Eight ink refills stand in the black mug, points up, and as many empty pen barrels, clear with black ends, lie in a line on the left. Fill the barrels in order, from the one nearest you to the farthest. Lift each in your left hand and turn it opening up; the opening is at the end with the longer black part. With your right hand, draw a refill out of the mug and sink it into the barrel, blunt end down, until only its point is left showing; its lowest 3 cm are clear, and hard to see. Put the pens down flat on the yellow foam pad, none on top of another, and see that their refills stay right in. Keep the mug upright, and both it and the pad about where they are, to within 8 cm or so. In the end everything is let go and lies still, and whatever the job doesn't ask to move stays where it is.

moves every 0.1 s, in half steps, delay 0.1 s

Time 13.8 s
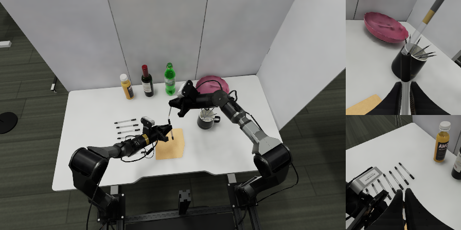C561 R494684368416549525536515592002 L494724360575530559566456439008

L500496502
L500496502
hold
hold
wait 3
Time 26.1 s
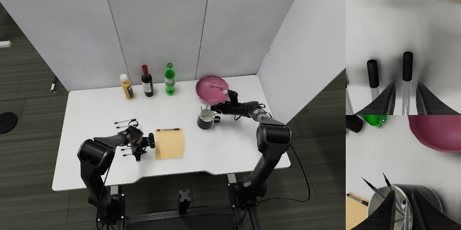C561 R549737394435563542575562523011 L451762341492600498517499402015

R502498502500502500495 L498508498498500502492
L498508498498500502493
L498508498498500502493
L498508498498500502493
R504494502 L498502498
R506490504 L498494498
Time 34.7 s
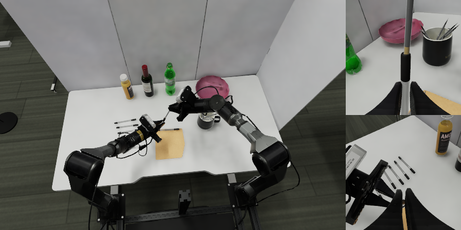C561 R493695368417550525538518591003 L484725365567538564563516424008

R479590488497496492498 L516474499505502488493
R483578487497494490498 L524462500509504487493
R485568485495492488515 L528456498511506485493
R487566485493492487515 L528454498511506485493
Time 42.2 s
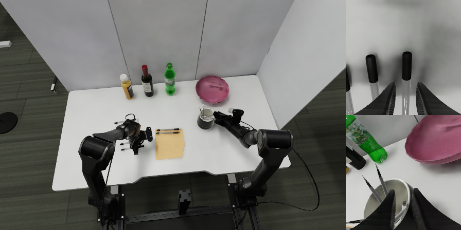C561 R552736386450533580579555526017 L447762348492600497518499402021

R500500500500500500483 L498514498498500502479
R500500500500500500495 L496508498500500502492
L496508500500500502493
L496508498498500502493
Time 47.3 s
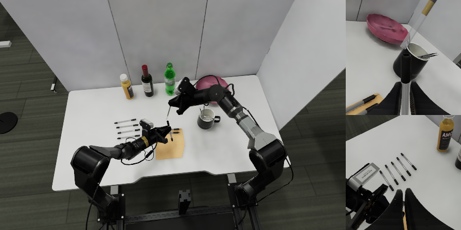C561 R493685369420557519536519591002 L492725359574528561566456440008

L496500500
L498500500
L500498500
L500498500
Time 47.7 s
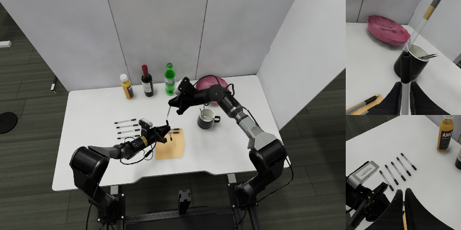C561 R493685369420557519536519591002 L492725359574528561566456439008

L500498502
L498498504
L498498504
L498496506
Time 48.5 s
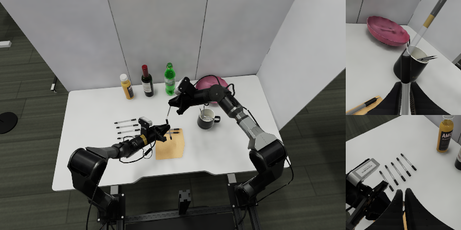C561 R493685369420557519536519591002 L491723360575528560566456439008

L498496504
L500498504
L500498504
L500498504
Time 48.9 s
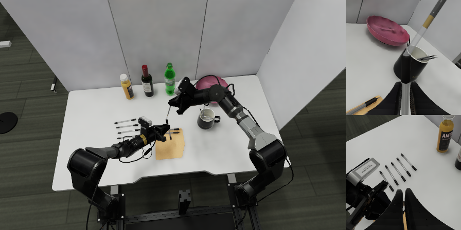C561 R493685369420557519536519591002 L491723360575529560566456439008

L500498504
L500498504
hold
hold
hold
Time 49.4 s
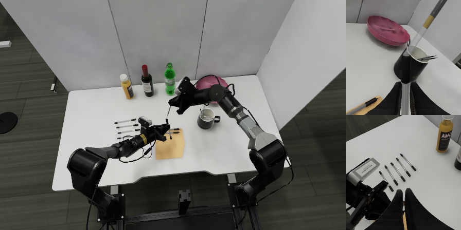C561 R494685369420557520536519591002 L491723360575529560566456439008

hold
L494500505511504511493
L489502511524506522493
L485504517534510531493
L482504519539510533493
L482502519539510533493
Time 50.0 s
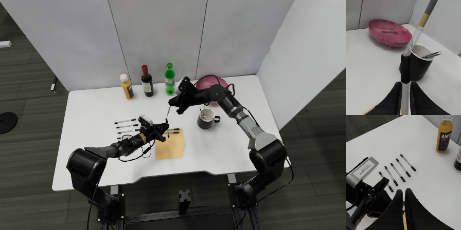C561 R493685369420557520536519591002 L490723362574530560567471432008

L484502519539510533493
L487500517536508531493
L487500515532506529493
L491502509518504520493
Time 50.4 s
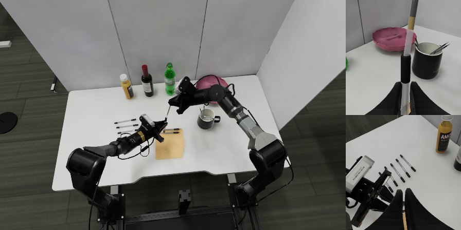C561 R493684369420557520536519591002 L488722364573529562565499424008

L494504505507500511493
L496504502
L496504502
L496504502
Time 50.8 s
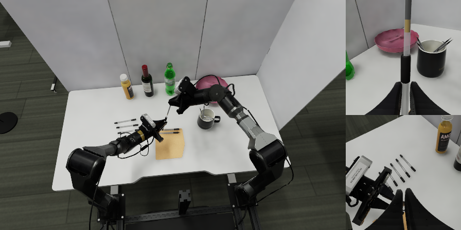C561 R493685369420557520536519591002 L487722365572529563563508423008

L496504502
L496506500
L496506500
L498504500
L498504500
L498504500
L498504500
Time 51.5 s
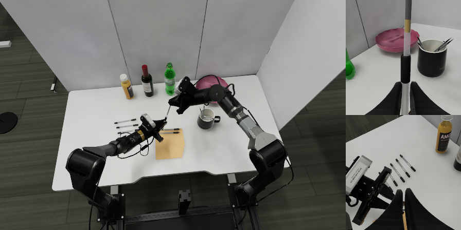C561 R493685369420557520536519591002 L487722365572530563564508423008

L498504500
L498504500
L498504500
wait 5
R498510500
R494522500
R488552497
R484576495
R481594490 L502494500
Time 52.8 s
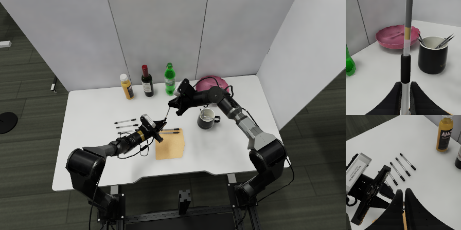C561 R493689369420557520537519591002 L487723365571532563564508424008

R477600490 L504490500
R477594490 L510474503507502493493
R477590488500496496499 L516460505511504487493
R481576484497494492499 L522452506511504485493
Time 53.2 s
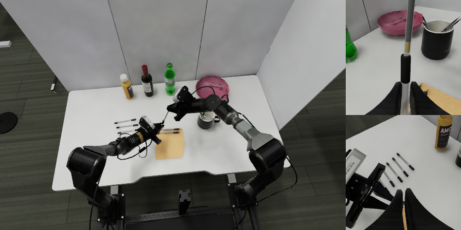C561 R491698370418552525539518590002 L483730365567540563566508425008

R485572483495492490499 L524450504513506485493
R488570481493492489516 L524450504513506485493
R488570481493490489516 L524452502513506487493
R494558479491492489511 L514466503511504493493
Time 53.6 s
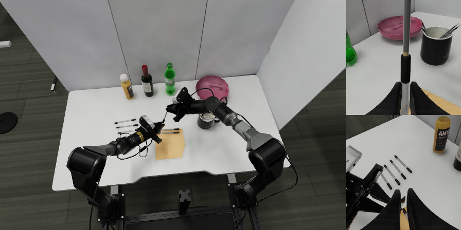C561 R490702369419554524538517591011 L486721366571529564565507424008

R502504494 L485556493489498517493
R526464500508496495500 L481594490479496532493
R548446502513492489500 L483598491481496541493
R588440507524482474500 L493612489480496567493
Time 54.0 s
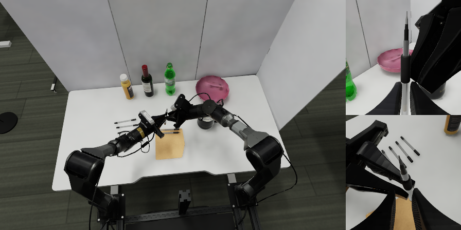C561 R492709365422560517535518592017 L489712367574518564564508424008

R615442514533476461500 L499620492483498589493
R639474520542470451500 L503630492479502611493
R649504522545464446500 L499636492474504624493
R644538528547460442500 L491642487465508630493
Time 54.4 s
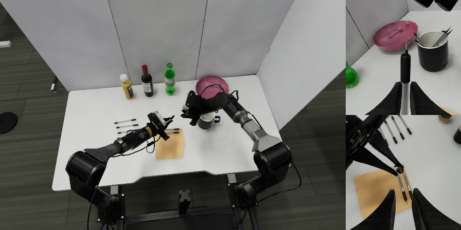C561 R511704366435574516522498598017 L495721367564545562555529422008

R638558534549460442500 L481648484459512633493
R614580534545464448500 L474652476443518628493
R594592534540468455500 L471650467432520621493
R559574535533480471500 L461642461427520606493
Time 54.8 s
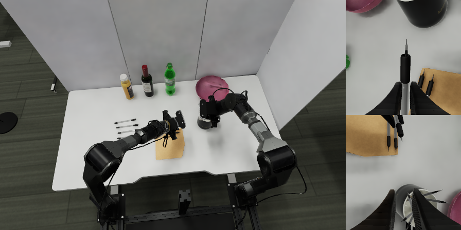C561 R532716369457588519494476597017 L501735369531581549528542414008

R533556533523488484500 L456636454426520592493
R512528529516496495500 L450612456440514567493
R502508524512500499500 L448588455454508550493
R500496520510502501500 L447560459469504536493
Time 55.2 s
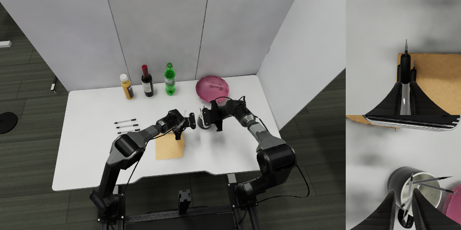C561 R539726371464590524483468593017 L503750369503597524508524403008

R499492518508502503500 L449544464475502530493
R499492516506502502500 L451536466480502526493
R497492516506502502500 L451534466480502524493
R497492514506502502500 L449536466480502524493
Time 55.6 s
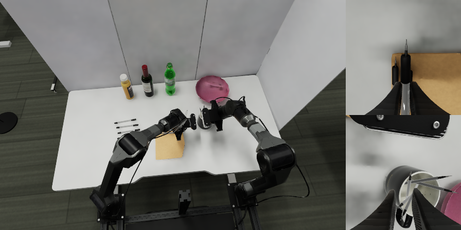C561 R539727371465590525483467593017 L503752368500598521506521402008

R497492512506502502500 L449536464480502526493
R497494508 L452532468482500523493
R498494506 L460524473484498519493
R498496502 L471512482491498513493
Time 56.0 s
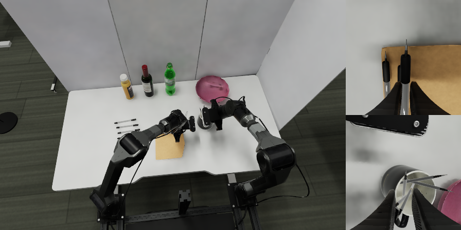C561 R539726373464589527483465592017 L500755366494599516504516401008

L481504490495498508493
L490500497
L496498502
L498498504
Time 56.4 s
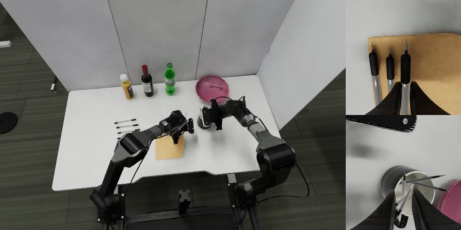C561 R538726373464589528484465592017 L497756363490599512504512401008

L500498504
hold
L502508500
L502520498500502500493
L502528498
L502534500
L502528502
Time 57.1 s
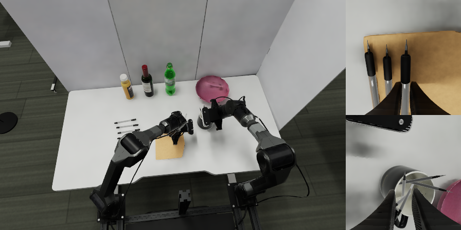C561 R538726373464589528484465592017 L496758363489599511503512401008

L504522502
L504512502500498498514
L504508502502498498506
R498506504 L504500502
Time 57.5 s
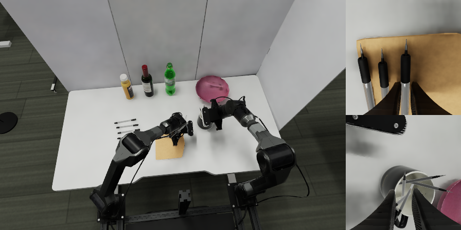C561 R538726373464589528484465592017 L496761363489599511503512401013

R494512505498502500500 L504494500
R487528511 L496476500
R481542516496504502500 L486460499500498498500
R479542514496504502500 L452450496498494496500
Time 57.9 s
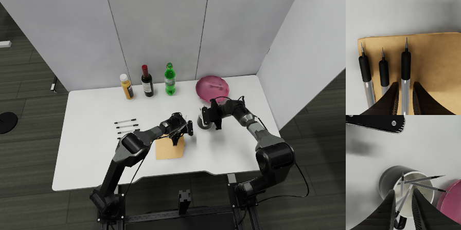C561 R538728374464589528484465592017 L496760363489599512503512401014

R481536510 L418450491494492498500
R488524503 L379466488490488497508
R492516499 L359480486488484497508
R496510496 L351498484486484495505
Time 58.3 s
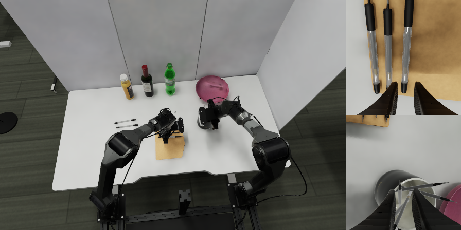C561 R536732377464589528485465592017 L481752361488599508508509401019

R496510496 L351506484488484495500
R497510494 L363520485491486493500
R497510494 L373530485493486493500
R496508496 L408532490495490494500
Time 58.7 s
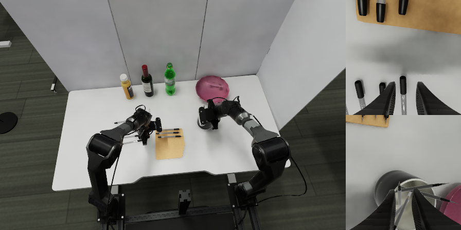C561 R535732377464589528486465593017 L455754358488599498517500402021

R498508496 L438530495498494496500
R500506496 L472518500
R500504496 L494508501
L502502502
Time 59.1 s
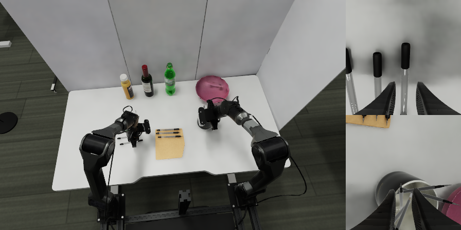C561 R535733376464589527486466593017 L444758356489599495521498402021

L506500502
L506500502
L506500502
L506500502
L504500500
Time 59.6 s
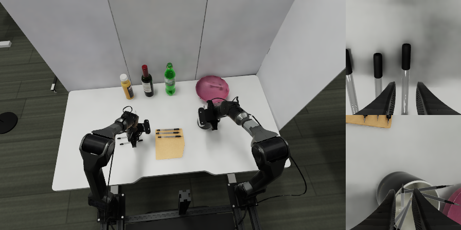C561 R535733376464589527486466593017 L444758357490599496521498402021

hold
hold
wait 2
R498504502501502490500 L502510500
R494510503502504478500 L502520500500502500500
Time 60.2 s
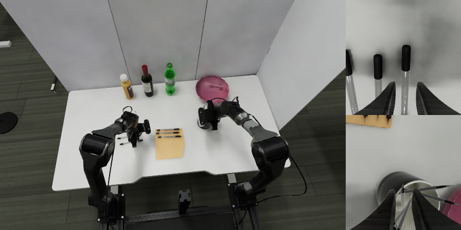C561 R535733376464589527486466593017 L444758357490599496521499402021

R494514505502504470500 L502522500
R495514512503504464500 L500524498
R497516514502504472500 L500524498
R499520512502502480500 L498522498
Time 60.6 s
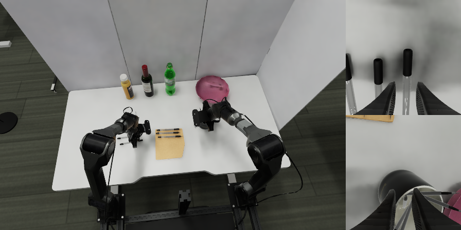C561 R533736376478593528483468593017 L445760357491600498521499402021

R503518510501502488500 L498522498
R503510508500500494500 L498522498
R501502510502500496483 L498518498498500502479
R501496510502498498483 L498512498498500502479
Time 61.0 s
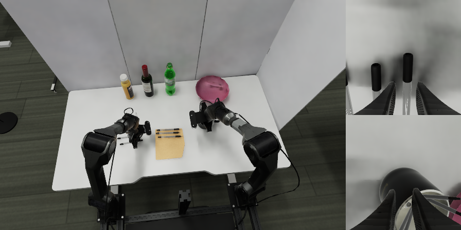C561 R533739376484595527483470594011 L445763357491600497520499402015

R501494510504498498495 L498508498498500502491
R504498504 L496508496498500502493
R504498504 L496508496498500502493
R504498504 L496508498498500502493
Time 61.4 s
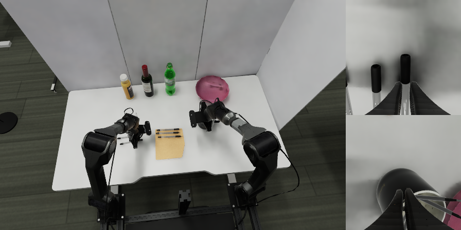C561 R533739377484595528483469594002 L445763357491600498521499402008

R500494502 L498500498
R496488498 L498494496
R485472491 L502470498514492495493
R475460482 L506446500531484491493
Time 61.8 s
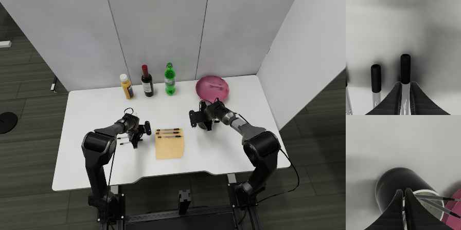C561 R532739377484595529482469593002 L445763357491600498521499402008

R470432477 L524418506556470475493
R468410475 L541402513575462462493
R470384479497506508499 L565402515579460444493
R472370480493510515499 L583404515576460430493
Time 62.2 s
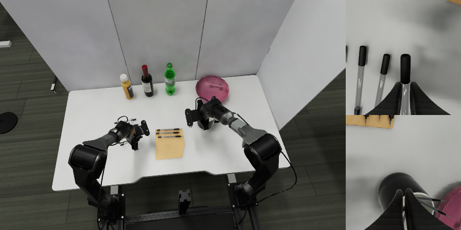C561 R527729375485595528481469593002 L448752356502597525538523410008

R466362479485518537499 L605414513561464415493
R458360476475526556499 L601424516551468418493
R468404479480520545499 L585440511532480430493
R460408479478524550499 L594444508519486419493
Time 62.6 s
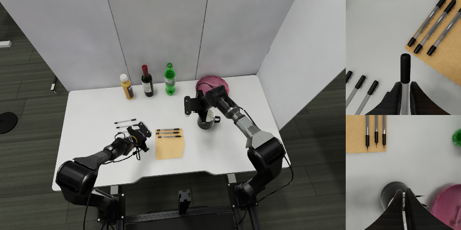C561 R521708373470592524496473596002 L462741357528577558565529430008

R446402477473528560499 L616444502514492405493
R422392475470534574499 L628442501503494394493
R408390472469536580499 L626440504495496391493
R404416472472532574499 L600442508492500409493
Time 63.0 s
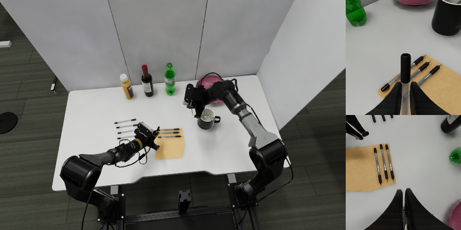C561 R512695371446582519518490598002 L479735357556552565577497436008

R404436478474532568499 L580446509494504427493
R425464482482524549499 L547456510498504456493
R447478486487516533499 L527462512502504474493
R475484492494508520499 L513470511505502488493
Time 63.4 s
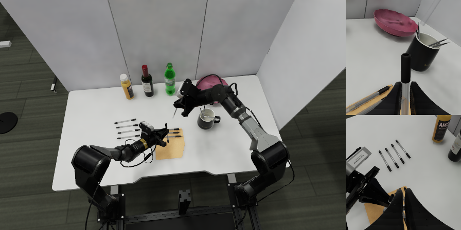C561 R498687368426564520534511593002 L490730358571533563571466438008

R488486495499504512499 L507476511504502494493
R496486496501502508499 L505480510504502496493
R498488496 L503480512504500496493
R498488496 L503480512504500496493
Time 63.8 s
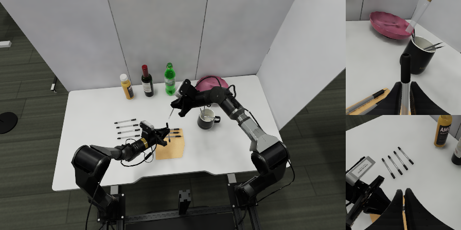C561 R496687368423561521536515592002 L491729358572531561569465437008

R498488496 L501482512
R498490496 L501482510
R498494498 L503482510
L503482508
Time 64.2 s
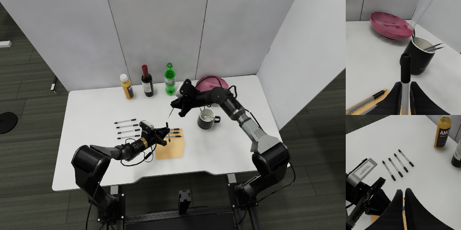C561 R496685367422559521536514592002 L491729358572531562569465437008

L503482510
L501486508
L502490504
L500494502
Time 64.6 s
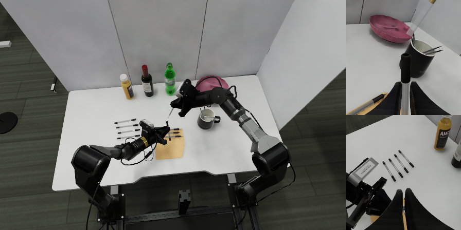C561 R496685367422559521536514592002 L491727359573529562569465436008

L500496500
hold
hold
hold
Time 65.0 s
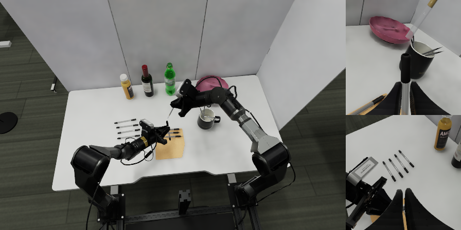C561 R496685367422559521536514592002 L491727360573529562568465436008

hold
L504498502
L506496504
L508496505
L508496505
L506496502
L506496502
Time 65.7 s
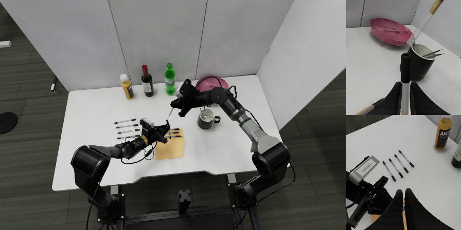C561 R496685367422559521536514592002 L491726361572529563569465436008

L506496500
L506496499
L504496498
L504496498
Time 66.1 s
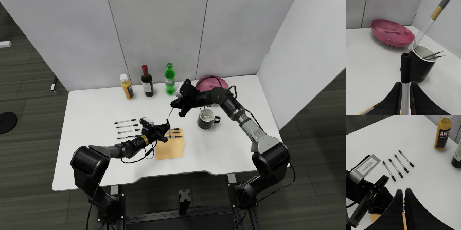C561 R496685367422559521536514592002 L491725362572529563569465437008

L504494498
L504492500
L502492502
L502490502
